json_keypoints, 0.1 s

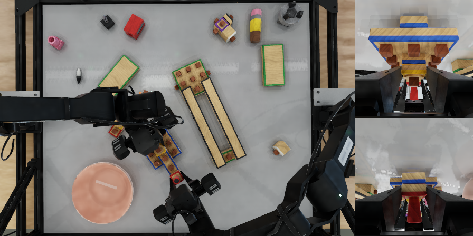R -172 0 59, 60 37 -71, -54 84 -1, 31. L -79 58 60, -60 -40 -69, 53 -85 3, 31. Camera -5 -6 716, 1 1 -100, -1 -100 -1
{"right": {"points": [-244.1, -45.2, 143.4, -158.3, -21.8, 58.9, -185.7, 21.2, 58.3]}, "left": {"points": [-6.9, 106.2, 142.8, -65.8, 36.8, 60.5, -92.8, 79.8, 59.2]}}

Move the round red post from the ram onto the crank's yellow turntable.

{"right": {"points": [-244.2, -45.1, 143.3, -166.7, -8.6, 58.7, -177.4, 8.3, 58.5]}, "left": {"points": [-6.8, 105.9, 143.1, -62.0, 30.7, 60.9, -96.4, 85.7, 59.4]}}
